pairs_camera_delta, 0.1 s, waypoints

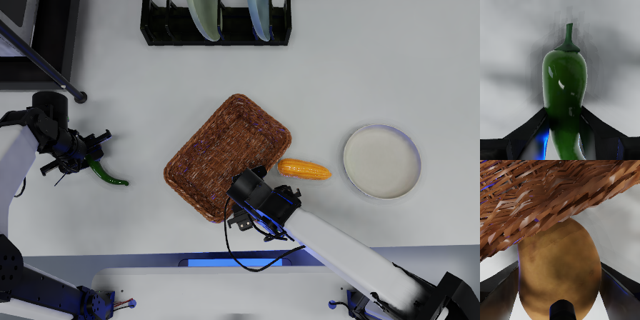R 50 112 727, -5 12 99, 93 -36 9, 61. L -367 4 768, 0 26 97, 85 -51 13, 25. Camera 767, 0 -24 -97

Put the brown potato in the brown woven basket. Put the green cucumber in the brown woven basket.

R: position x=+10 y=-1 z=-69 rotation rx=+0.1 ry=-0.1 rz=+0.1 grip=-15 | L: position x=+0 y=-17 z=-66 rotation rx=+0.1 ry=+0.2 rz=+0.6 grip=-15
